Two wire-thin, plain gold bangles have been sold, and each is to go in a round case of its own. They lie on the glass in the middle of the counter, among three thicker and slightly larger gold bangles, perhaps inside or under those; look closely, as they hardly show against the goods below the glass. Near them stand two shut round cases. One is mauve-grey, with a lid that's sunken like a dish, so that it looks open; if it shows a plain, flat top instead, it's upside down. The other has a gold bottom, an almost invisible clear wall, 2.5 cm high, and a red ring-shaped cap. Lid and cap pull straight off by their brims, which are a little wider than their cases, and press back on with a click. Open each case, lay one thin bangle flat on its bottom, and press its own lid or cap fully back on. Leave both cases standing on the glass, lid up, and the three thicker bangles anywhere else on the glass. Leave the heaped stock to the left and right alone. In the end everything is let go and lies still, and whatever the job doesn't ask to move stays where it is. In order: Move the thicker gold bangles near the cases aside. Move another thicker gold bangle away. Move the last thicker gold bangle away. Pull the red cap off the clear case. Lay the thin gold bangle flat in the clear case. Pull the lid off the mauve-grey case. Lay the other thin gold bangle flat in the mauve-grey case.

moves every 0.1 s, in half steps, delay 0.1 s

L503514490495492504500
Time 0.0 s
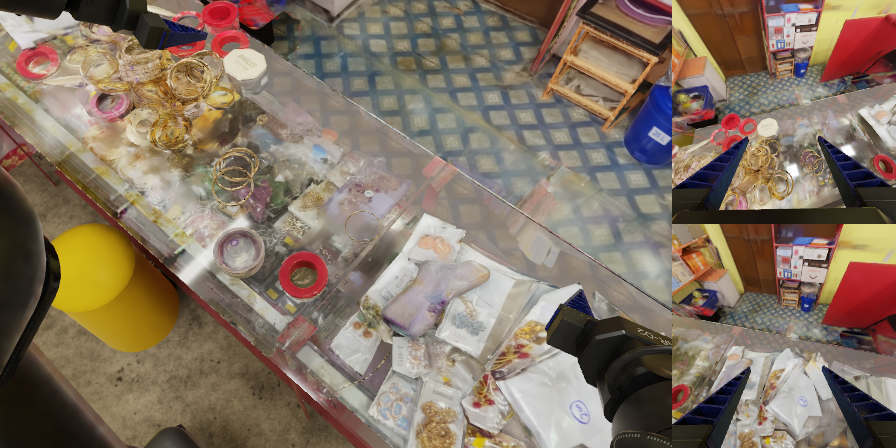C563 R571619288533560573590503457104e530618196 L451618389567559546557499418103e367619333

L504526479489486506500
L512544460485478509495
L512558450480468513495e513484523
L519570435475466517493e524476535
L514576436472462519495
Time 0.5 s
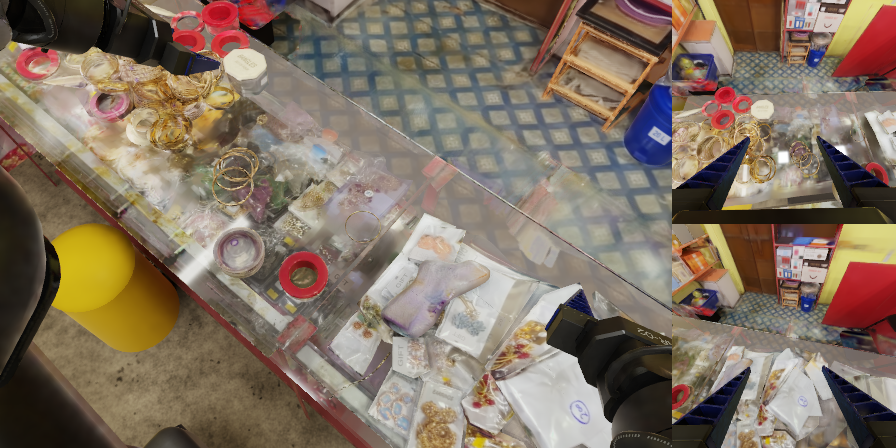C563 R571619288533560573590503457104e530618196 L452629381550571549575493434098e371617336

L520576434472460519493
L520576434472460519495e545436562
L512576440473462521494
L511578441475460519495
L510574447478464517500
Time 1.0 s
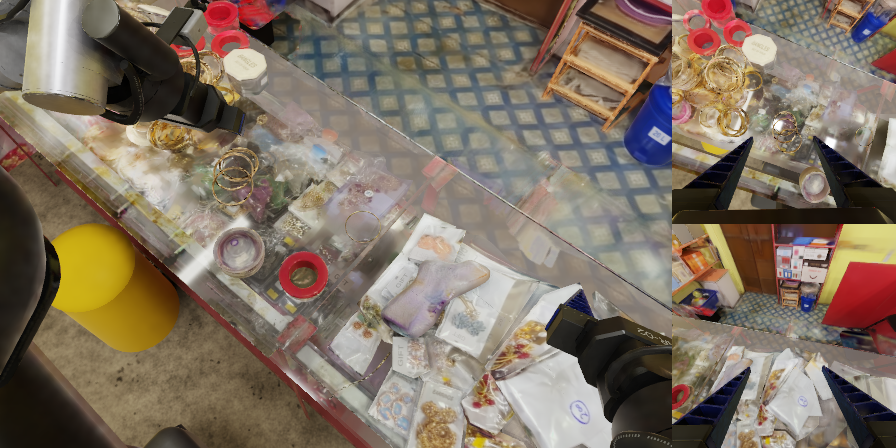C563 R571619288533560573590503457104e530618196 L456650364519590540596493472089e384608348

L509568456479472516500
L507554467485480509500
L504540479492488506500
L500520490495494504500e509486508
L499508496e501480512
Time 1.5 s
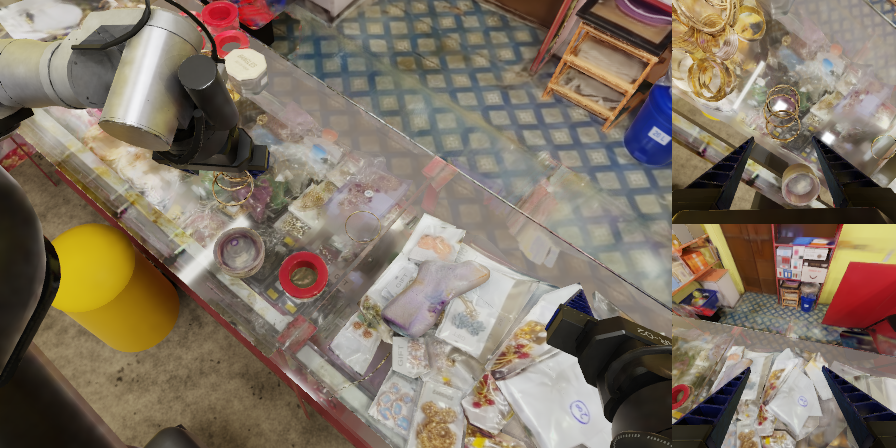C563 R571619288533560573590503457104e530618196 L458664354503596529600499492087e395608349

L500498507
hold
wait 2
L500512503
L499524506
L498536507501500502495
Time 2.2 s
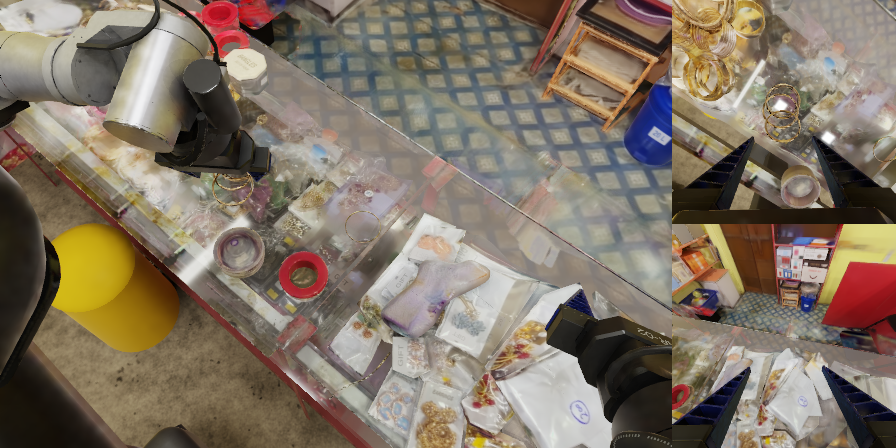C563 R571619288533560573590503457104e530618196 L458666355503596529600499493087e395605350

L499540506501500502495e496482508
L498536501e497474512
L496522508
L500514503500500500471
L498508501500500500471
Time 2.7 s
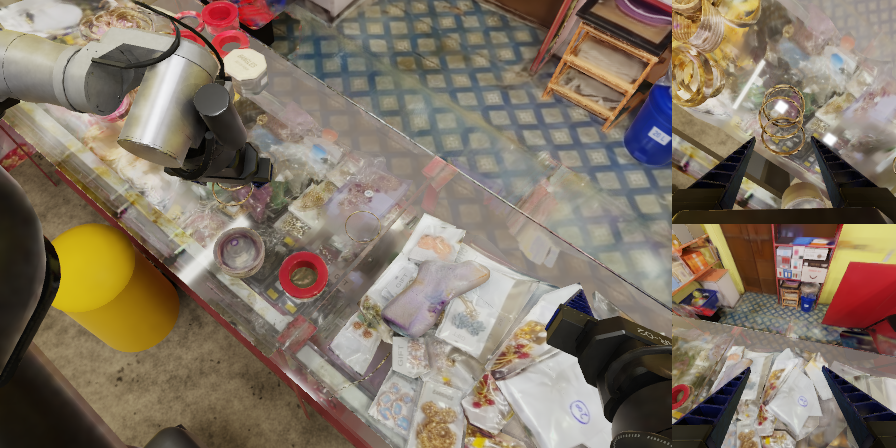C563 R571619288533560573590503457104e530618196 L458673357502595530600500493076e394603351

L499506498498500501484e500486507
L499504498498500501489e500484507
L499504498500500500489
L499504498500500500489
L495490496
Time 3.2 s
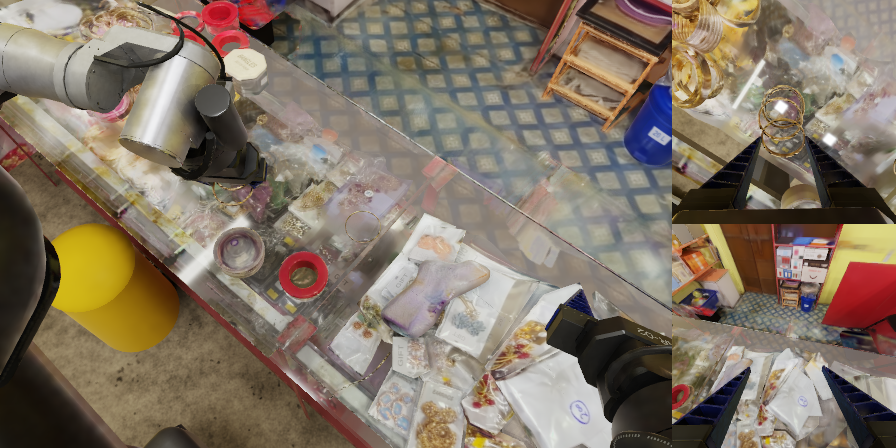C563 R571619288533560573590503457104e530618196 L458674357502595530600500493065e394601352

L492474496497502500490
L471474485488510501490
L448486472480516503490e443458508
L440504468477516503490e437462503
L444514473480516503490
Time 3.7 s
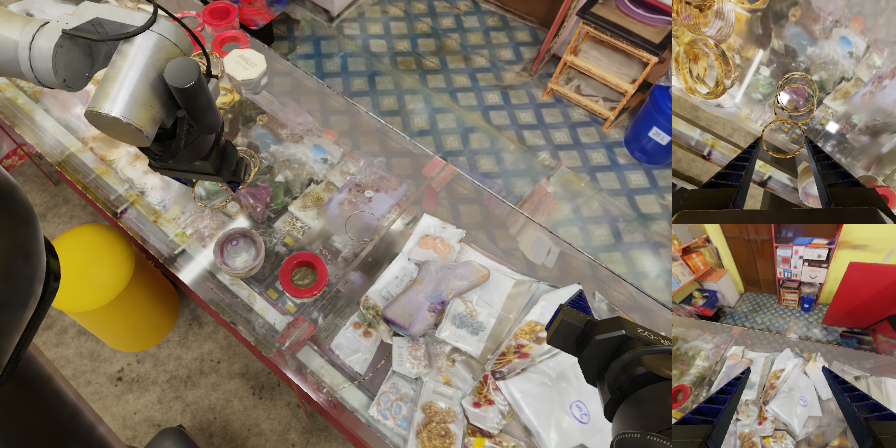C563 R571619288533560573590503457104e530618196 L450670353503598519599500485065e387596353

L464522480487510503490
L484526492496504501490
L495522496
L496516495
L500508497
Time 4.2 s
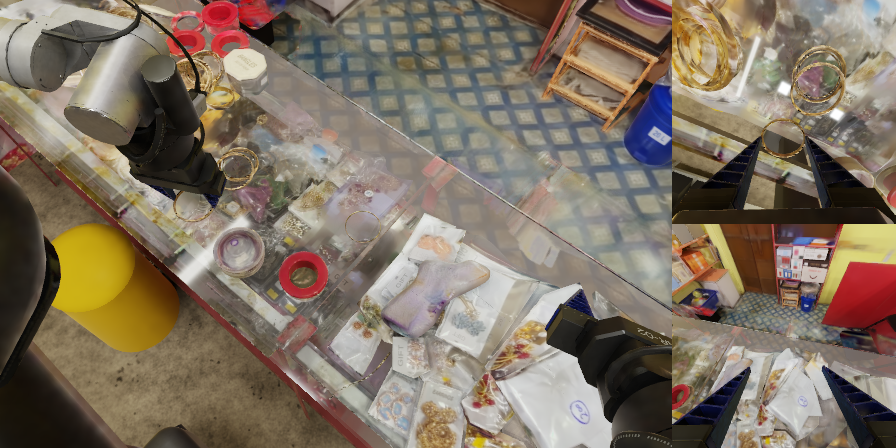C563 R571619288533560573590503457104e530618196 L444675350502599511598500479065e380594353

L499504498
L499504498
L499504498
L499504498
L499504498
L499504498
L499504498
L499504498
L499504498
L499504498
L499504498
L499504498
L499502498497500500514
L499502498497500500514
L499498498500498500510
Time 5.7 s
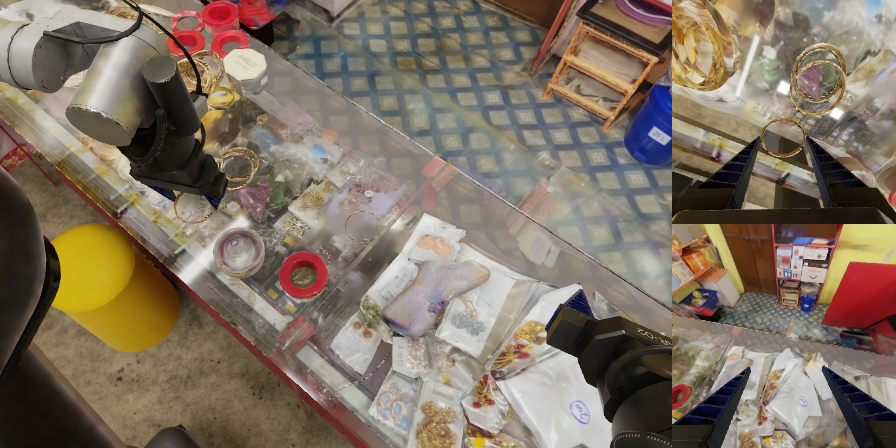C563 R571619288533560573590503457104e530618196 L444676349502599510598500478073e380594352

hold
L503482500
L505466504500502500500
L527454525508506497500
L544452542514510495500
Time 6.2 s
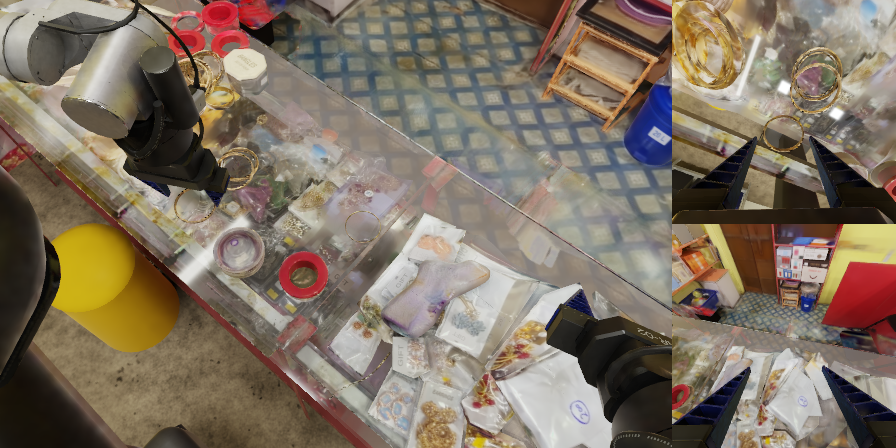C563 R571619288533560573590503457104e530618196 L444671350502599511598500478078e381593353

L555456551514512495506
L555460551515512496506
L543484540512508496500
L529510525506506498500
L510514510
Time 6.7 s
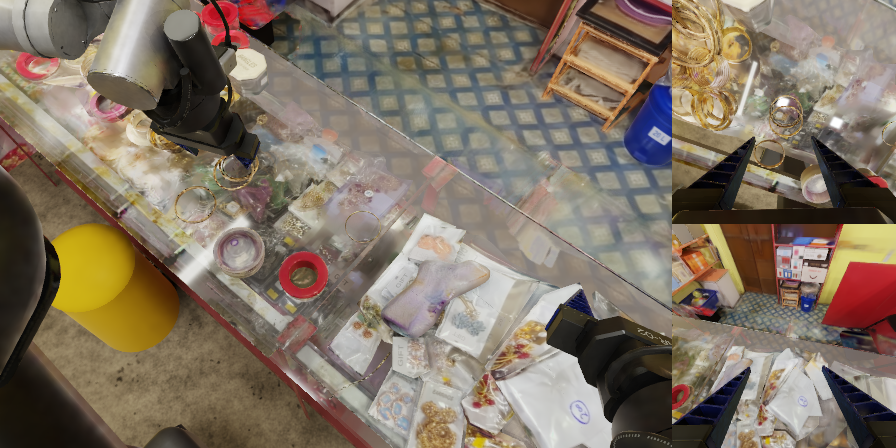C563 R571619288533560573590503457104e530618196 L456664362507597523595500470083e388591355

L504502502
hold
hold
L502512499
L503524500
L500536497
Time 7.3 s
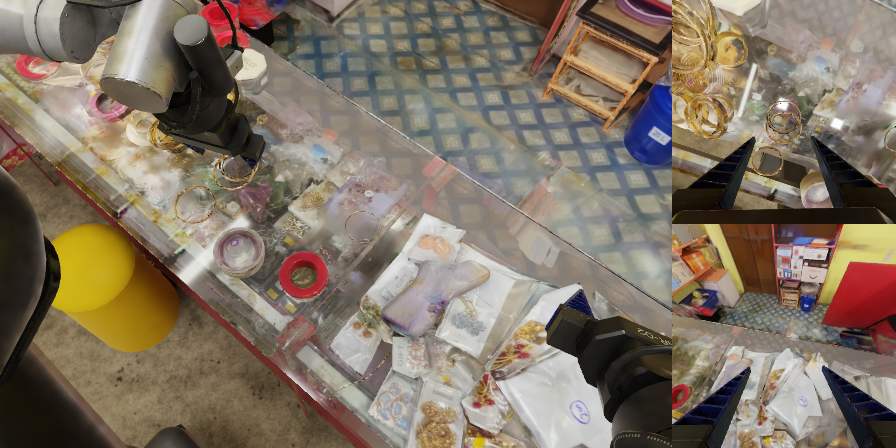C563 R571619288533560573590503457104e530618196 L457666363508597523595500469083e389592355

L502542499
L499536498
L497526500
L500516500500500500470
L500510497500500500470
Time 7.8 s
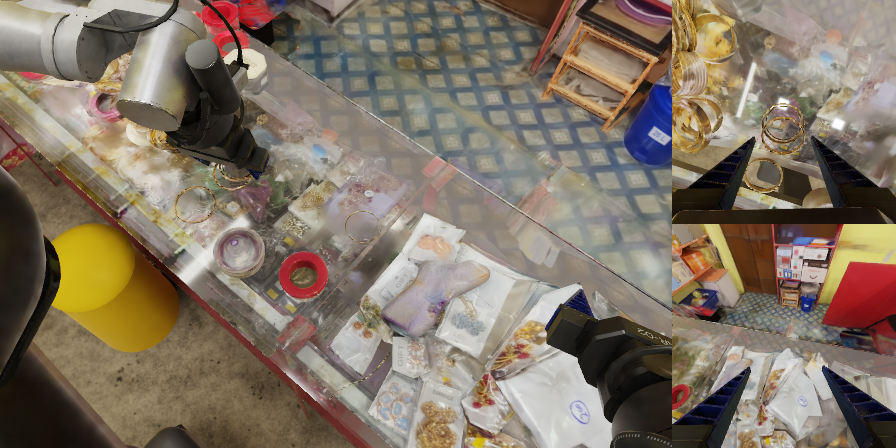C563 R571619288533560573590503457104e530618196 L458674364508597523595500469077e390596354

L499506496500500500483
L499504496498500501489
L499504496498500501489
L499504496497500500489
L500490497
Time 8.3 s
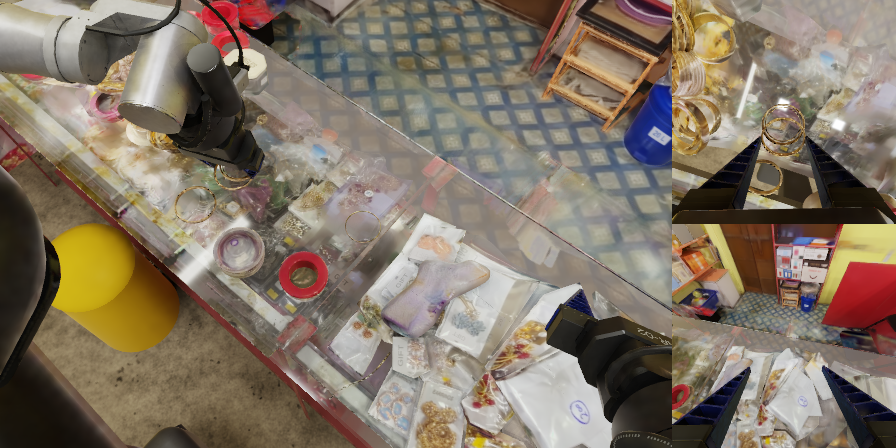C563 R571619288533560573590503457104e530618196 L458674364508597524595500469066e390596354

L503474498
L533472510497506502490
L563480520492510503490
L582490525490510503490
L590496529488510504490
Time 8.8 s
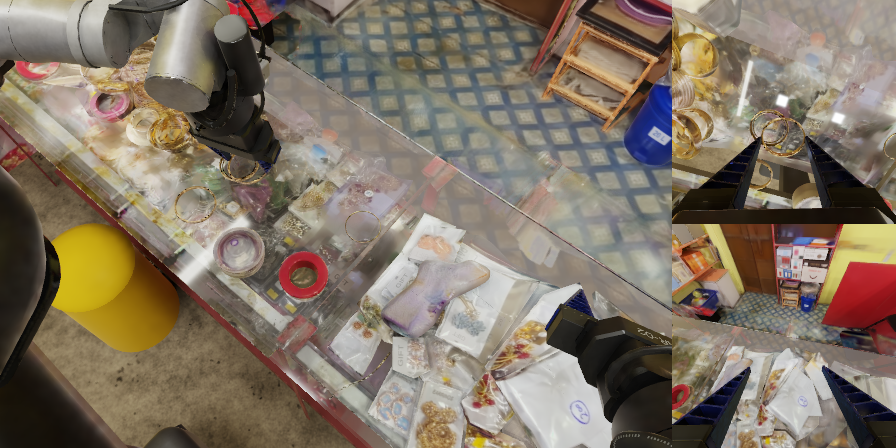C563 R571619288533560573590503457104e530618196 L466671365507598518593500463065e398595354

L578506526488508504490
L561512524491506504490
L537520515
L520522507
L505518504
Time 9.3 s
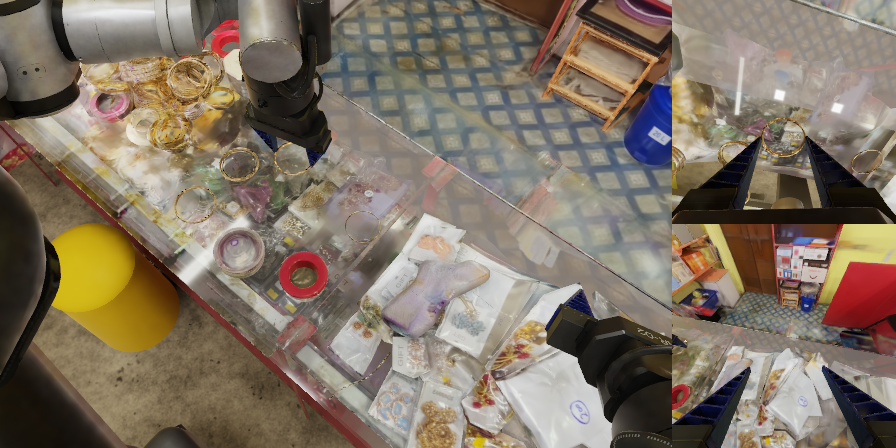C563 R571619288533560573590503457104e530618196 L482674370505599510590500457065e418596351

L503510500
L500504500
L500502500
hold
hold
L500502500500500500514
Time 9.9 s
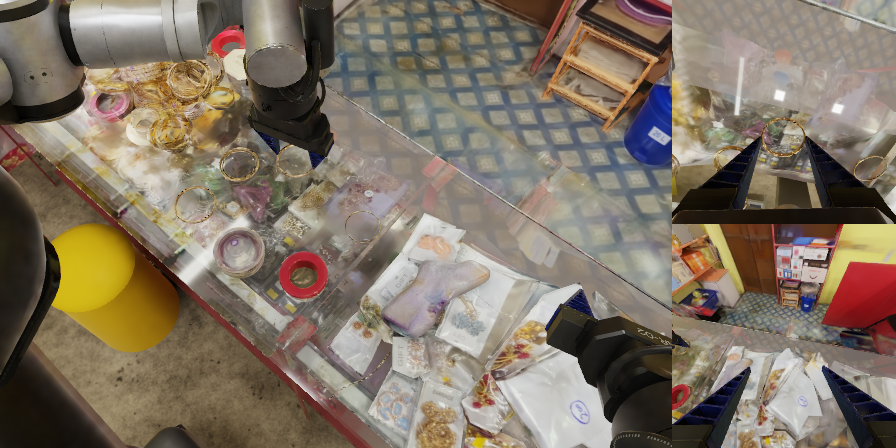C563 R571619288533560573590503457104e530618196 L483676370505599510591500457065e419597350

L500500500500500500514
L499498498498500501510
hold
L497478500
L492460499
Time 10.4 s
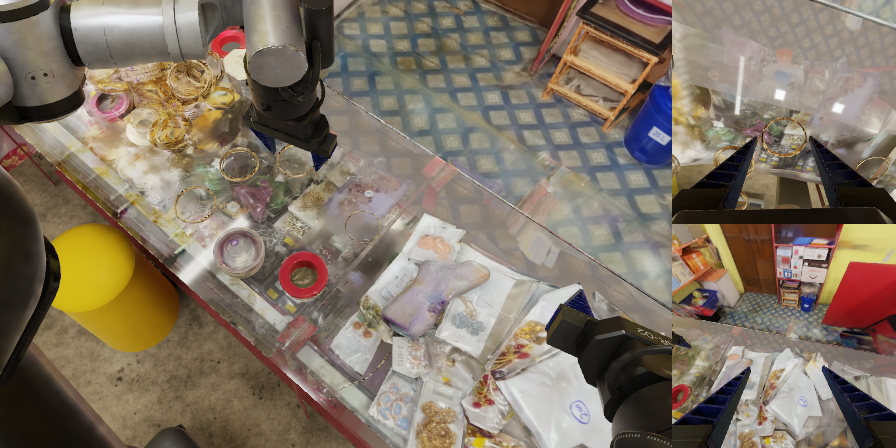C563 R571619288533560573590503457104e530618196 L482675370504599509591501457078e418597350

L460452498
L430456491
L413464489500502500506
L413466486500502497506
L433488488
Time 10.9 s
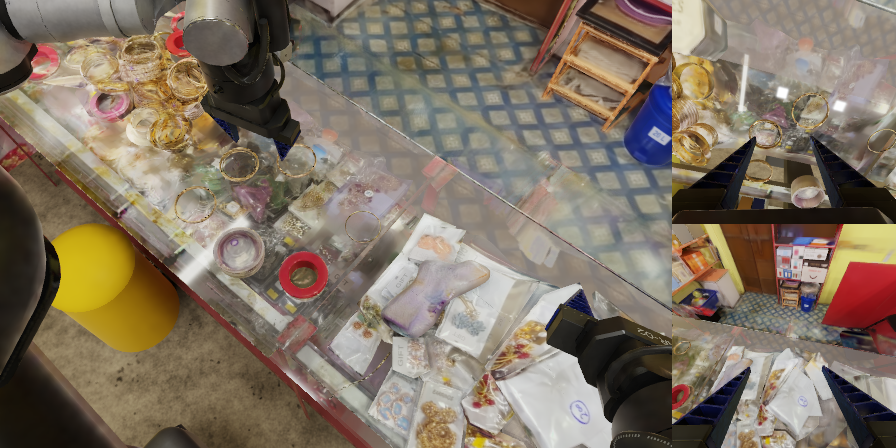C563 R571619288533560573590503457104e530618196 L467665368504599509591500458082e403593355

L456510491
L481510495
L494500499
L503496500
hold
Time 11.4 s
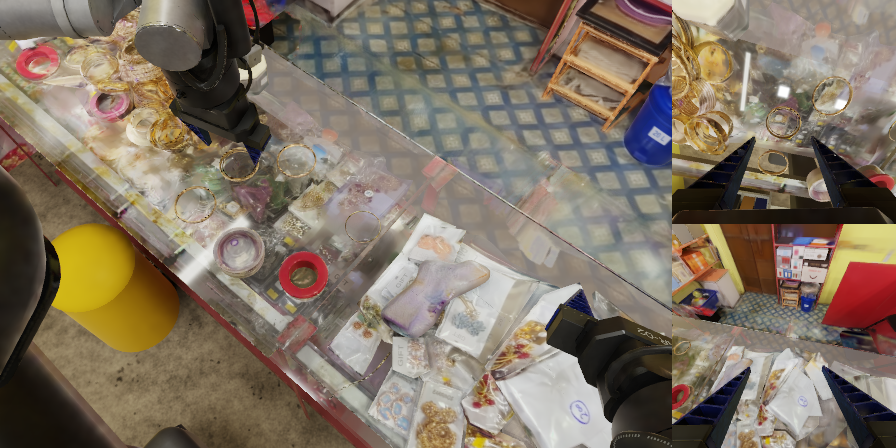C563 R571619288533560573590503457104e530618197 L459666367505599509590500457083e393592355

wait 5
R486506511493496500500 L501512502
R472514519487490503500 L501524502
R450522536477482503500 L499538498
R435532547468478504500e558432536 L498542501
R416538562459472506500e569414563 L497536500
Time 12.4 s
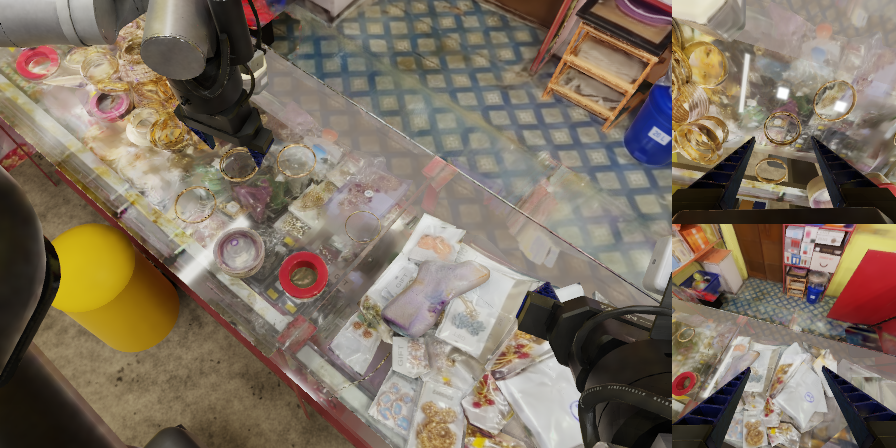C563 R563623293525569567594500465104e535613203 L459671368506599510591499458083e393594355

R409544565454470505500 L497528500
R402544570454466505494 L499518498498500501470
R399544572452466507494e512444650 L498512497500500503470
R399546565459466506495e494450630 L499506498500502503483
R401548558468468504500 L499506498498502501491
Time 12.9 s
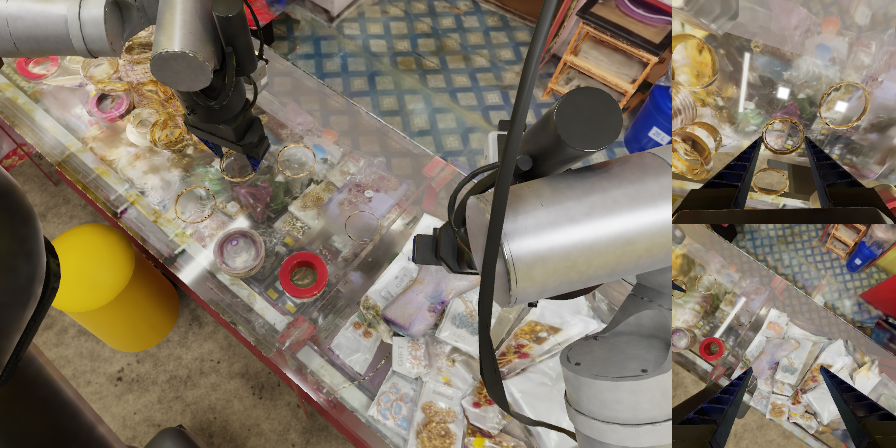C563 R537635310504592538600498495098e544598230 L459675368505599510591500458064e394596354

R393554542484470505500 L498506497498500501491
R389552532499470506500 L498506497500500500491
R386556519516470505500e494526489 L501492494
R382560507529472505500e501536459 L503480490
R397562488540484507500 L522476476498494501490
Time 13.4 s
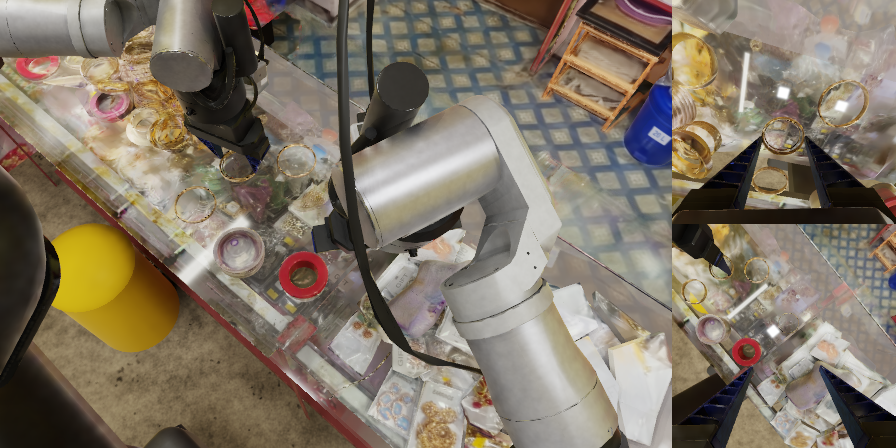C563 R508648320491593537597501522097e539602241 L459674367505599510590500457064e395596354

R406560479549492511500 L541482461500490500490
R432552464551504511500 L557490443500492500490
R453544455551514514500 L560494437500492500490
R468538454547518515500 L553502444500492500490
R473536455544520514500 L540510457500494500490
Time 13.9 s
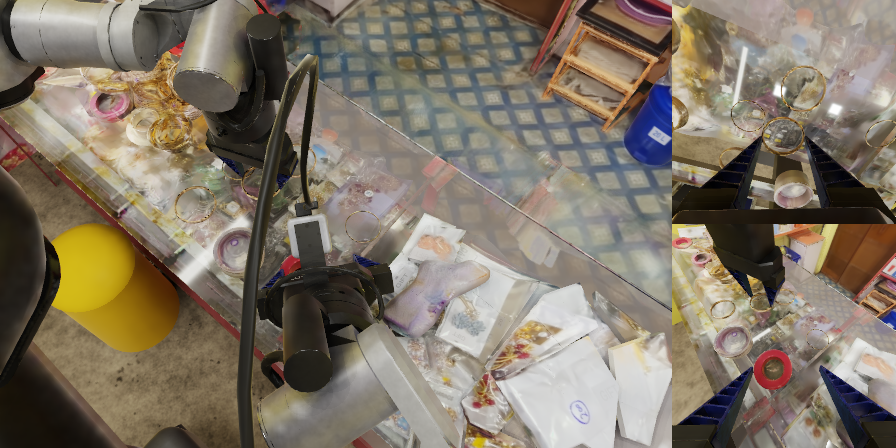C563 R493660316488564576598497519097e531620209 L471671356504599510594499466064e405597353

R477534460529514511500 L523520475
R476536463517510509500 L510526487
R491516485511506504500 L502522496
R497512490 L498516497e506494501
L499508498e507492502
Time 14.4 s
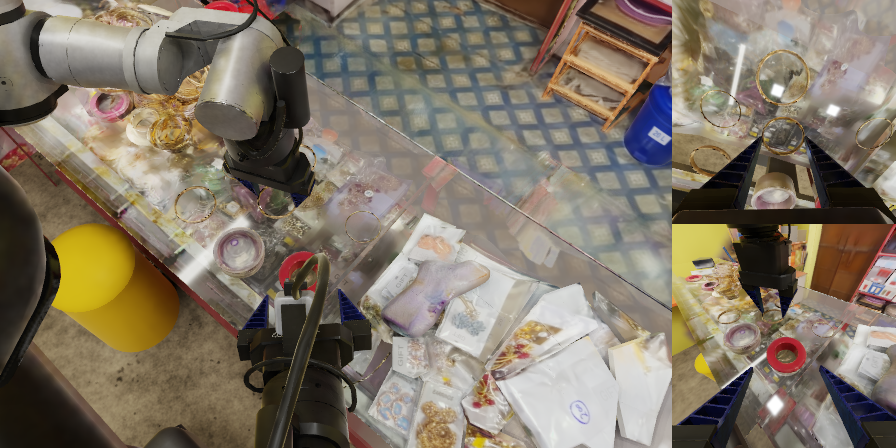C563 R488666309492545589600500509097e514626185 L476675351505599510595499468064e410600351

L497504500
L497504500
L499504498
L499504498
L497504500
L499504498
L499504498
L497504500
L497504500
L499504498
L499504498
L497504500
R500500500 L499504498500498503516
R500502503 L499502498500498503516
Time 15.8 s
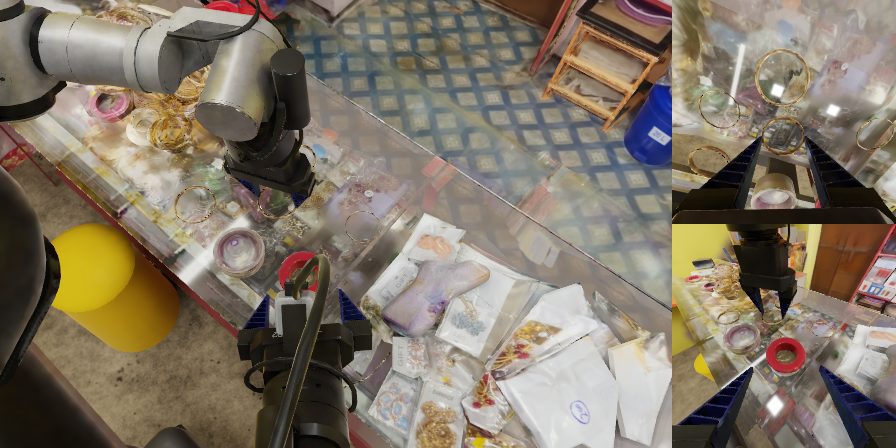C563 R488666309492545589600500509097e514626185 L476675351504599510595499468066e410599352

R501502502 L499498498500500500510
R500502500
L500484500
L500470497
L509452483496492501500
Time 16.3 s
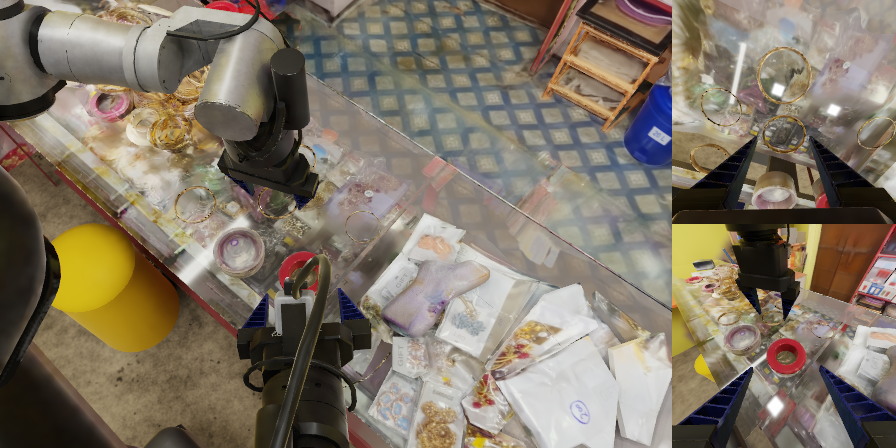C563 R488666309492545589600500509097e514626185 L476674350504599510595500469078e411598352

L516444465494488502500e524468505
L528448438490480500507e536470500
L531456418486474501507
L533462409484472502511
L536462409486472501508
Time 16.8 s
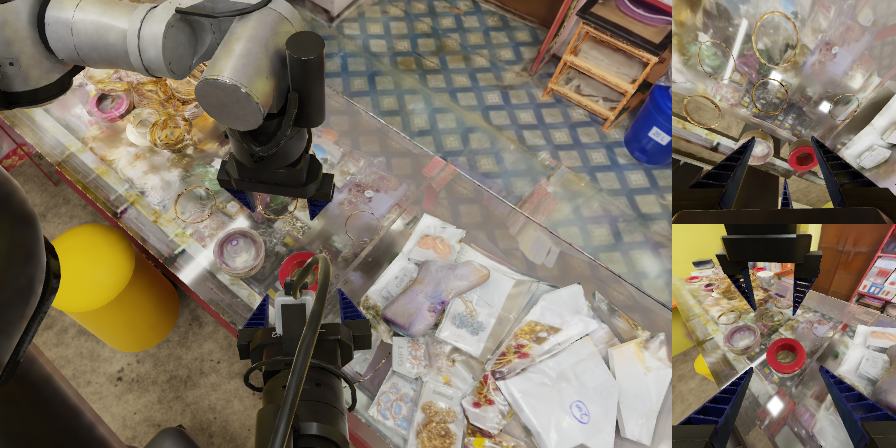C563 R488666309492545589600500509097e514626185 L481662336501600500599499488086e418593351

L531474418487476500508
L526484429488480501500e531480491
L519500450491486502500e524478495
L514512472497492500500
L503510485
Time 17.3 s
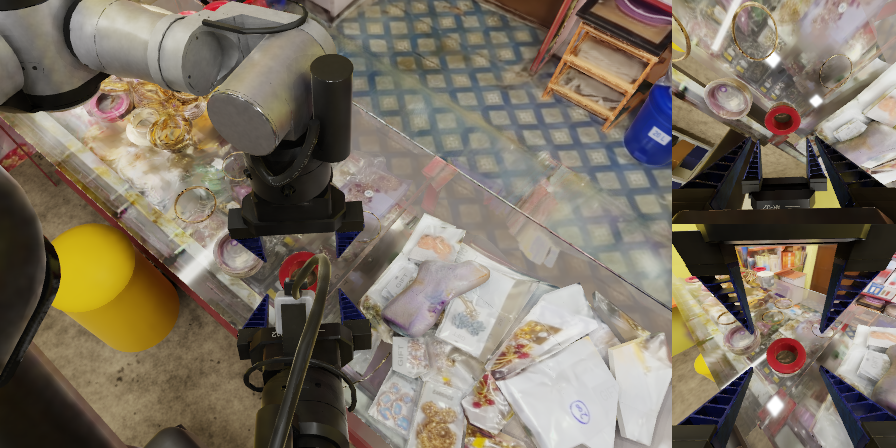C563 R488666309492545589600500509097e514626185 L488658318502600490600499507095e426592349

L500504493
hold
hold
R501512512494500499494 L499516498
R500524523490500500494 L499530498
R496530534490500500490 L496542498500500503491
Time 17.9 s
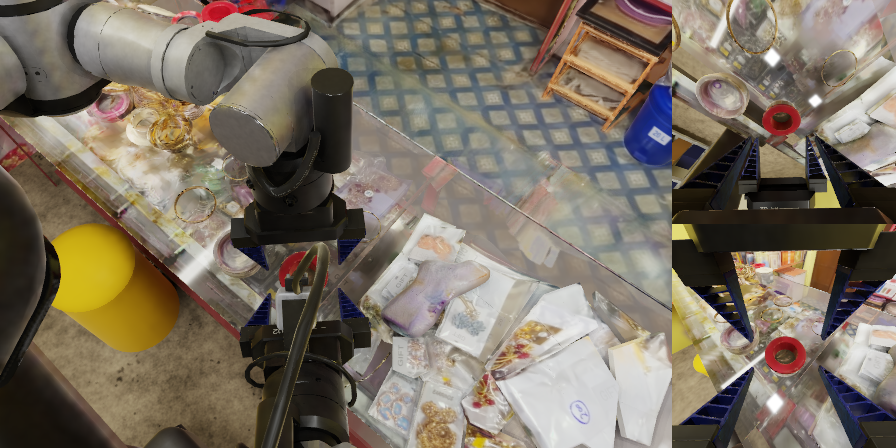C563 R488668311492548588600500509093e514627188 L488661317502599490600499508095e426593348

R495536536489500499492 L497546500500500503491
R498528530492500499495 L496538498498500501494
R497520520 L497526500
R497512510498500501469 L500514500500500500472
R498506504500500500470 L499508498500500500472
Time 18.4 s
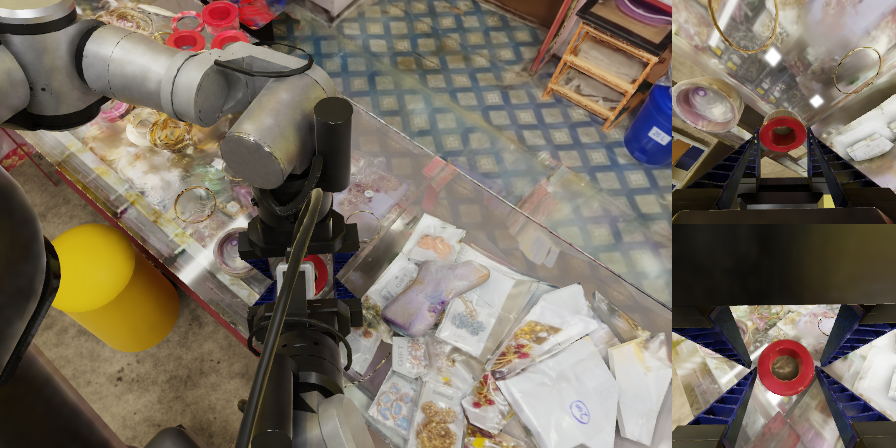C563 R488675318493553584600500508077e515631198 L487670317501599490600500508080e425597347

R500500503501500502483 L499504498500500500485
R498500501501500502490 L499504498500500503490e503492500
R498500501500500500490 L498504497498500501490e503492500
R500500500500500500490 L498504497498500501490
L498494497
